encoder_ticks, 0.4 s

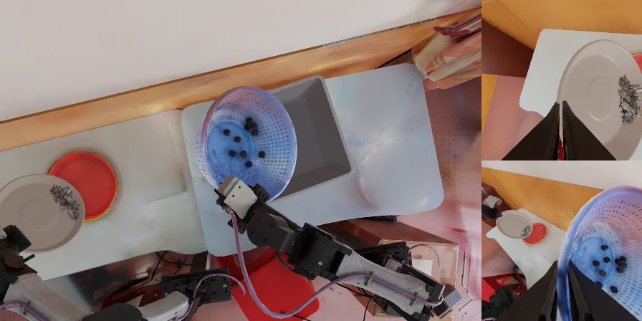R joints 57 113 117 -39 5 13, 318 172 380, 52 63 -58, 71 -70 -13, 12. L joints 60 117 95 -32 -2 38, 258 760 209, 26 54 -80, 44 -80 -40, 3. Camera 395 166 1109, -2 -6 -100, -12 -99 6
2698,3337,3378,1604,2109,2193,12,2734,3381,3133,1689,2024,2486,3

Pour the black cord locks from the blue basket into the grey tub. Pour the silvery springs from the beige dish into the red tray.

2625,3127,2946,2111,1970,2348,0,2591,3246,2919,1957,1742,2544,0
